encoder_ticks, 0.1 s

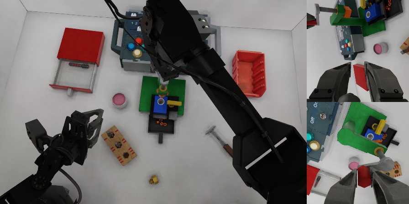R joints 37 34 -39 -1 95 103, 409 21 267, -1 -1 -100, -91 -42 1, 18. L joints -36 -32 70 -77 -13 -22, 271 160 215, 77 -29 -56, -53 19 -83, 25. Camera 154 16 774, 29 1 -96, 9 -100 1
2472,2439,1602,2036,3134,3221,18,1638,1684,2843,1166,1900,1796,25

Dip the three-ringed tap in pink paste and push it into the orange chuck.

2472,2434,1606,2035,3127,3216,0,1730,1719,2838,1515,1954,1519,26
